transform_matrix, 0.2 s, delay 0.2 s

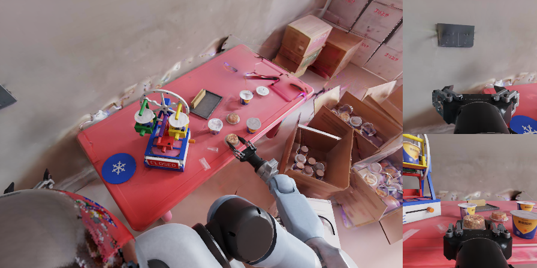R 315 -534 37, 100 0 -9, 0 -100 0, 54. L 532 191 220, 94 -17 -28, -17 -98 4, 104. Camera -22 -100 883, 44 -33 -83, -59 -81 0
right matrix: 0.086 -0.001 0.996 0.315 0.001 -1.000 -0.001 -0.534 0.996 0.001 -0.086 0.037; gripper: 0.054
left matrix: 0.281 -0.172 0.944 0.532 -0.015 -0.984 -0.175 0.191 0.959 0.036 -0.280 0.220; gripper: 0.104

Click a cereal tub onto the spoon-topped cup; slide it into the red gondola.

right matrix: 0.086 -0.002 0.996 0.323 0.001 -1.000 -0.002 -0.514 0.996 0.001 -0.086 0.079; gripper: 0.014
